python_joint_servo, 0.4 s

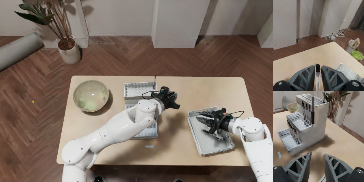R joints -8 -19 1 -73 62 10 56, 541 -289 253, 46 70 -54, 84 -53 3, 21. L joints 13 -77 -20 -77 -100 33 35, 610 -149 338, 67 -56 -48, -54 -82 21, 9. Camera 68 8 1300, 50 2 -87, 6 -100 0
right.servo_j([-0.132, -0.330, 0.015, -1.266, 1.075, 0.169, 0.971])
right.gripper.move(0.021)
left.servo_j([0.223, -1.352, -0.356, -1.349, -1.750, 0.571, 0.605])
left.gripper.move(0.009)

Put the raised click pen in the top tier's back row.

right.servo_j([-0.133, -0.346, -0.023, -1.193, 0.982, 0.160, 1.003])
left.servo_j([0.189, -1.304, -0.373, -1.290, -1.705, 0.633, 0.484])
left.gripper.move(0.000)
